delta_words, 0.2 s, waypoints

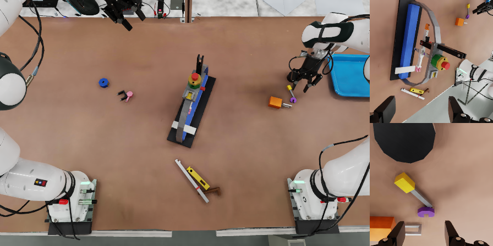R 580 981 563, -13 86 -50, 97 0 -24, 54. L -169 593 602, 59 70 -41, 75 -66 -5, 70. Camera 1046, 0 93 36, 100 0 0

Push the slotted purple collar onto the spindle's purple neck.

R left 1 down 4 near 3 tipaway 0 open 1 L right 1 up 1 near 1 tipaway 0 open 1
